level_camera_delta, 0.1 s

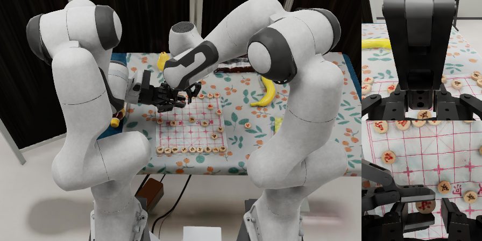R 3 1043 930, 0 100 0, 100 0 -4, 38. L -6 1054 930, 96 26 -4, -4 0 -100, 22. Camera 1162, 0 78 62, 100 0 0

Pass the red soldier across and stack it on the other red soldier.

R501490500500500500501 L500495500499500498478
